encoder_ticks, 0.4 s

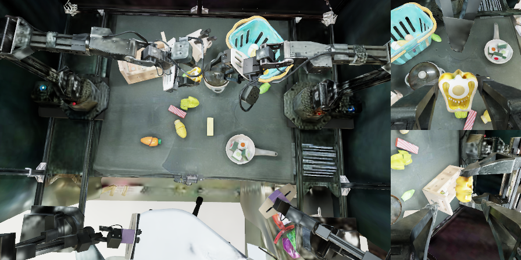R joints 0 -22 23 1 37 -90, 0 -50 312, -1 78 -62, -1 62 78, 57. L joints 0 -11 18 1 31 -2, -2 2 286, 0 -79 -61, -100 0 0, 44. Camera -317 -1 994, 20 0 -98, 4 -100 1
2043,1798,2304,2055,2468,1024,57,2044,1925,2248,2059,2395,2027,44

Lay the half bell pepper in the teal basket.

2041,1801,2300,2056,2464,1024,58,2045,1925,2248,2059,2395,2028,31
